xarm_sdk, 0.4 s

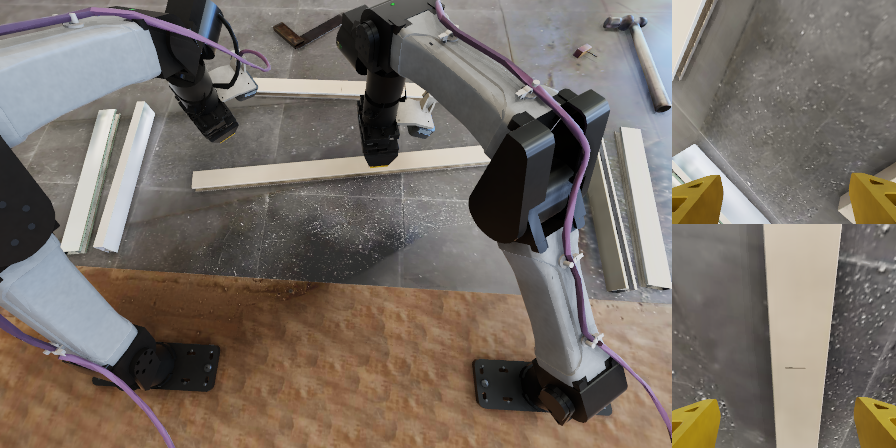R 414 -45 73, 1 1 -100, -99 -15 -1, 65. L 449 277 106, 35 25 -90, -67 -61 -43, 60. Camera 51 1 566, 37 4 -93, 5 -100 -3
right.set_servo_cartesian([414.5, -44.5, 73.5, -179.3, 0.5, -81.4])
right.set_gripper_position(598)
left.set_servo_cartesian([449.4, 277.0, 106.1, -154.7, -3.0, -48.9])
left.set_gripper_position(550)

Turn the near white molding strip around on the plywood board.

right.set_servo_cartesian([410.1, -37.9, 56.2, -180.5, 0.4, -82.1])
right.set_gripper_position(603)
left.set_servo_cartesian([402.2, 340.5, 110.3, -162.4, -2.1, -34.5])
left.set_gripper_position(555)
